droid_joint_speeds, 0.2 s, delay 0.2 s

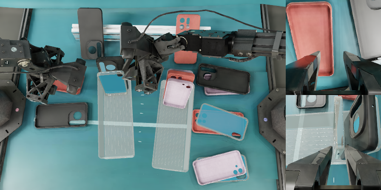R joints -17 10 17 44 30 -53, 91 37 144, -13 68 -72, 99 8 -10, 15. L joints 18 -17 46 0 61 29, 73 248 90, 0 2 -100, -98 19 0, 30. Camera -158 -31 790, 28 3 -96, 4 -100 -2

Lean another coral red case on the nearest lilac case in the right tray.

[0.04, -0.35, 0.14, -0.38, 0.14, 0.24, 0.79, 0.00, -0.02, 0.01, 0.00, 0.01, 0.00, 0.59]
